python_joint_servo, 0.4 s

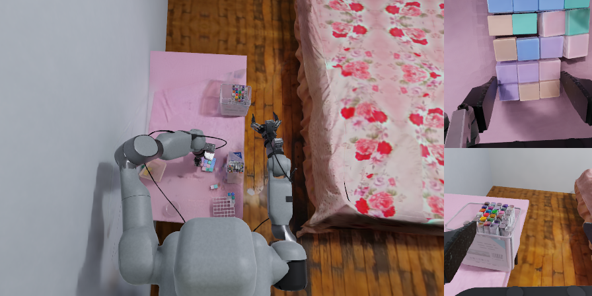R joints -57 80 32 95 8 -23 -10, 665 -219 261, 96 13 -25, 14 -99 0, 100. L joints -23 -78 109 -68 -48 22 36, 494 95 16, 0 0 -100, -97 23 0, 61. Camera 56 -6 1448, 34 -1 -94, 1 -100 2
right.servo_j([-0.992, 1.404, 0.552, 1.663, 0.132, -0.397, -0.166])
right.gripper.move(0.100)
left.servo_j([-0.409, -1.369, 1.901, -1.181, -0.832, 0.386, 0.626])
left.gripper.move(0.061)

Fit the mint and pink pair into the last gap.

left.servo_j([-0.431, -1.362, 1.899, -1.205, -0.836, 0.395, 0.631])
left.gripper.move(0.075)
